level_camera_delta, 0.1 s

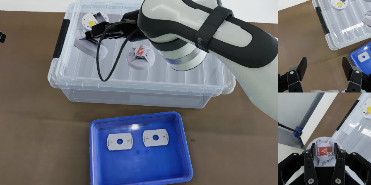R -129 556 503, -86 47 19, 50 69 52, 45. L -366 480 442, 20 86 46, 92 0 -40, 73. Camera 910, -1 87 50, 100 1 0

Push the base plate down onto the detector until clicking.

R472518518527491483460 L500499501499499500499
